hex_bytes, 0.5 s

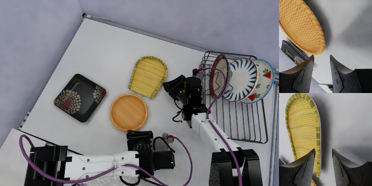R 132 725 294, -22 57 79, 64 69 -33, 31. L -36 713 62, -5 82 58, 10 58 -81, 31. Camera 774, 0 94 33, 100 0 0

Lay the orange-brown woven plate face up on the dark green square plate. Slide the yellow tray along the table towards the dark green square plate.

7E07C087A8247EB7D7A7C7FF82681E8008067FDA8C
